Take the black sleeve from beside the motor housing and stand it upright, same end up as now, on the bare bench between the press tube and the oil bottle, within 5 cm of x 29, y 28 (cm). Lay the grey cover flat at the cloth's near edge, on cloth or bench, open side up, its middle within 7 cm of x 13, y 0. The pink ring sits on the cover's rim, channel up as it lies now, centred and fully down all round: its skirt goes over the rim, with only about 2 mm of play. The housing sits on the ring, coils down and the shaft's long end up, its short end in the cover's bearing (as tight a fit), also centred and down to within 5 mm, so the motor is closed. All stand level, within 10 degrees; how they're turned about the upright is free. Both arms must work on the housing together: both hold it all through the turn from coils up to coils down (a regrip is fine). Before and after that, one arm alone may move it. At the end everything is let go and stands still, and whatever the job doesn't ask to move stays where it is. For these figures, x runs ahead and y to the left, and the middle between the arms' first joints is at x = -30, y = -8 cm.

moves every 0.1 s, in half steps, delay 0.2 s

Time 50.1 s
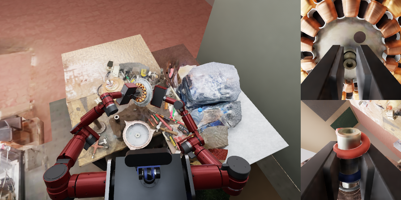C558 R490748435412510547477577441015e575755340 L478734422560560553453580463011e392729348

R500490504514504493500 L492506499514504493490e485546483
R498490504514504493500 L492506499514504493490
R498490504516504493500 L492504497514504493490
R498490502516504493500 L492506497514504493490
R498488500516502493500e510502501 L492506497514504493490
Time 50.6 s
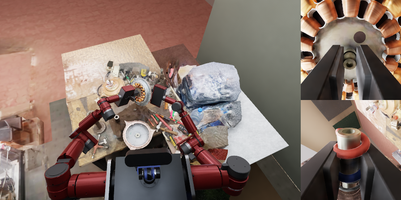C558 R489745436415509552480586454015e575755339 L476734422566547559458588478011e387739343

R498488500516502493500e512500503 L492504495514502493490
R498490500517504491500 L492504495516502493490
R496488500515502491500 L492506495516504493490
R496488500514502493500 L492506495514502493490
R498486498516502493500 L494504496514502493490
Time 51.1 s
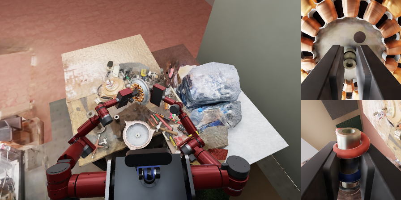C558 R489741437417506556487594470015e575756338 L474734421571531563465593495011e383749337

R496488496516500493500 L494504494514502493490
R496486498516502493500 L492502493514500493490
R496486496517502491500 L492504493514500493490
R494486494517500491500 L494504494514502493490
R494486496517500491500 L494504494514502493490
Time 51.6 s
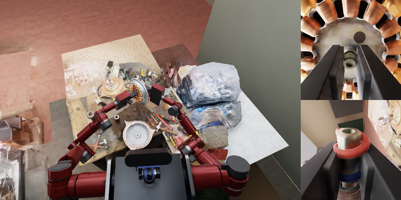C558 R488738436418503558492598484015e575756338 L473734420574517566471595508011e381757331

R494486494517500491500 L493502491514500493490
R495484492516500493500 L495502492514500493490
R495484492516500493500 L495502492516500493490
R495486492515500491500 L495502490514500493490
R495486492515500491500 L495504490514500493490
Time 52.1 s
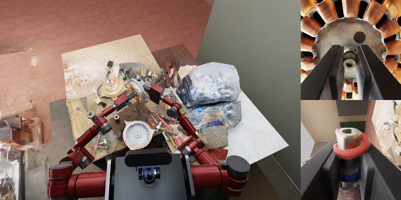C558 R486733434419500558500600501015e575757337 L471733417575500566479595525011e380764323

R493484490517500491500 L495502490514500493490
R493484490516498493500 L495502490514498493490
R493484490517498491500e512498507 L495502490514498493490
R495484488515500491500 L497502488513500491490
R493484488517498491500 L495500488515500491490
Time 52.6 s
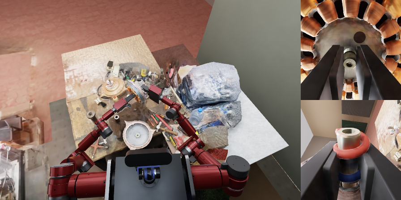C558 R484729431418498558507599514015e576757338 L469733415574486566485592537011e380769318

R493486488515498491500 L495502488514498493490
R493484486515498491500 L497502488514498493490
R493484486517498491500 L497500488515498491490
R493484486515498491500 L497500488513498491490
R491484483515498491500 L497500486512498493490
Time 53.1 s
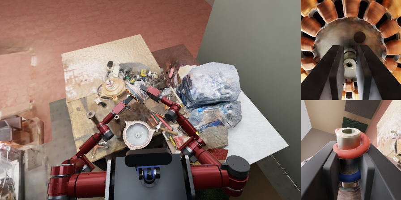C558 R482725427417496556515595529015e577756338 L468732412571470564491586550011e381772313

R491482483515498491500 L495498486514498493490
R491482481515498491500 L495498486515498491490
R491484481515498491500 L497500484513498491490
R491484481515498491500 L497500484513498491490
R495488488510498495500 L499500490508500495490
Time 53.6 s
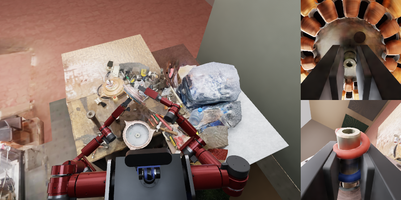C558 R480720422416496554522588541015e578756339 L466731408566455560497579562011e382775310

R495490488510498495500 L501500490508498495490
R491484481513498491500 L499496486513498491490
R493486484510498493500 L499498488509498493490
R493486484510498493500 L499498486508498495490
R491486479513498491500 L497498484512498493490
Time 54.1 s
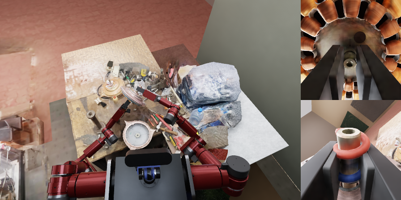C558 R478717418414496552527582551015e578755340 L466730405562445556501572569011e385776308

R489484479515498491500e492498497 L497498484513498491490
R495492488508498495500e490500495 L501500490506498494490
R495490488508498495500 L501498490506498494490
R491486481513498491500 L497496484510498493490
R489486477513498491500 L499496484510498493490
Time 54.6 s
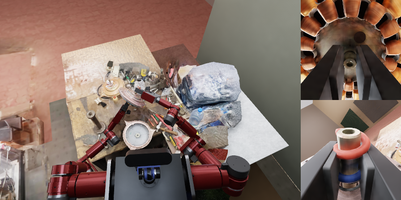C558 R475714413413498549532573560015e577754340 L464729400556434551505564577011e388777307

R491488481510498493500 L499498486509498493490
R491488481510498493500 L499498484509498493490
R491488477511498491500 L499496482511498491490
R491486477513496491500 L499496484511498491490
R491486479513496491500 L499496484510498493490
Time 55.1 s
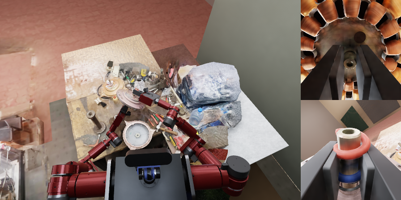C558 R473711407412500547536564568015e576753340 L463728396549425545508555583011e392778307

R493490484509498493500e486500495 L501496488506498494490
R493490484508500495500e484502493 L501496486506498494490
R489488477510498493500 L499496482510498493490
R491490477511498491500 L499498484511498491490
R491488477511498491500 L501496482509498491490
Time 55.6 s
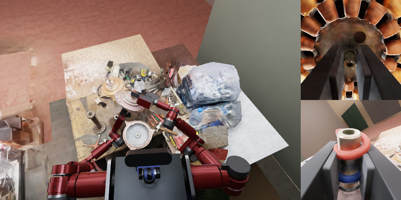C558 R471708402411502546539556573015e575752341 L463727392544419540509548587011e395778307

R491488479510498493500 L501494484509498493490
R491488479510498493500e486496497 L499496484509498493490
R491490477509498491500e484496497 L501496482509498493490
R492488475510498493500 L501494482509498493490
R492488475510498493500 L499494482509498493490
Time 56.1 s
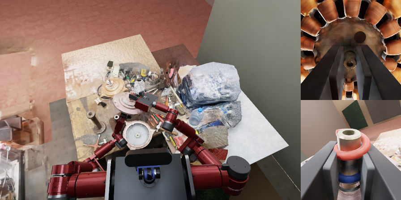C558 R468705395410506544542546579015e573750342 L462726387535412532511538592011e400777308

R491490477511498491500 L499496482509498493490
R495492488506498494500 L501496490504500494490
R495494486506498494500 L503496490504500494490
R491492477509498493500 L501496484509498493490
R492490475510498493500e484494495 L499494482509498493490
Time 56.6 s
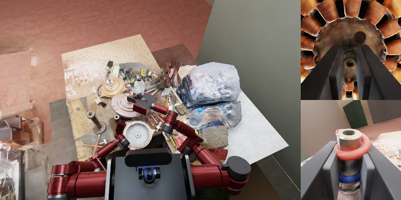C558 R467703390410508543543538582015e572748342 L462725384530409528512532594011e403777309

R491490477509498493500e482494495 L501494482509498493490
R490490475509498491500 L501496482509498493490
R493492484506498494500 L501496488504500494490
R495494484506498494500 L501496486504500494490
R493494480509500493500 L501496482506500494490
